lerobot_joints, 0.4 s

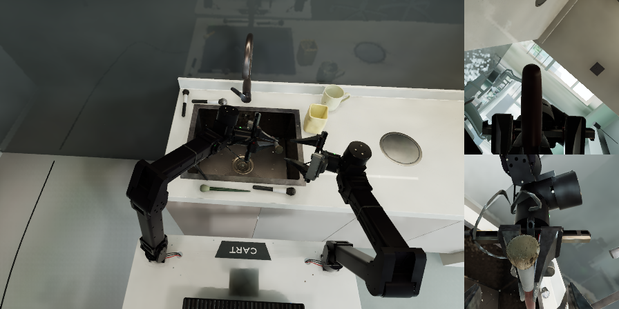R joints 0 64 40 22 -70 -56, 283 -136 237, 31 95 -1, 60 -19 78, 63. L joints -33 104 81 2 55 -109, 331 -85 208, -2 -98 -21, 62 -18 77, 11. Camera -143 34 912, 51 2 -86, 4 -100 0
{"right_j1.pos": 0.1, "right_j2.pos": 64.2, "right_j3.pos": 39.7, "right_j4.pos": 21.9, "right_j5.pos": -70.4, "right_j6.pos": -55.6, "right_grip.pos": 72, "left_j1.pos": -33.2, "left_j2.pos": 104.4, "left_j3.pos": 80.7, "left_j4.pos": 1.5, "left_j5.pos": 55.3, "left_j6.pos": -108.7, "left_grip.pos": 13}

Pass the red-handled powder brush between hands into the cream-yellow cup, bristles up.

{"right_j1.pos": 9.7, "right_j2.pos": 68.6, "right_j3.pos": 40.4, "right_j4.pos": 26.4, "right_j5.pos": -60.3, "right_j6.pos": -55.0, "right_grip.pos": 42, "left_j1.pos": -33.2, "left_j2.pos": 104.4, "left_j3.pos": 80.7, "left_j4.pos": 1.6, "left_j5.pos": 55.4, "left_j6.pos": -108.7, "left_grip.pos": 0}
